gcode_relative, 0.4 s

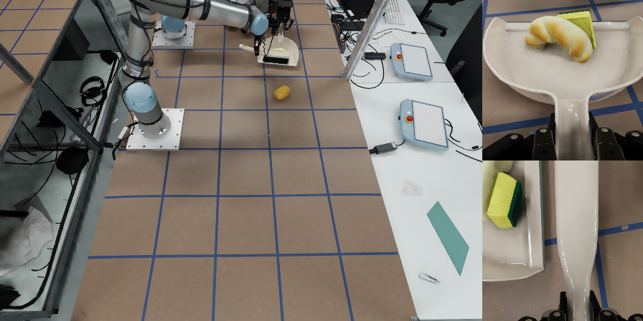R 506 48 127, 0 -1 -100, -16 -99 1, 22. L 656 272 70, -10 -64 -76, -99 15 1, 30. Camera 420 -1092 1007, 0 48 -88, 100 0 -1

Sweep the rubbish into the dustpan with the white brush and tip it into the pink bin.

T1 G91 G1 X2.5 Y-23.7 Z0.3 A0.3 B0.1 C1.2 S0.2
T2 G91 G1 X-2.6 Y-14.7 Z0.7 A0.1 B-0.4 C1.3 S0.0
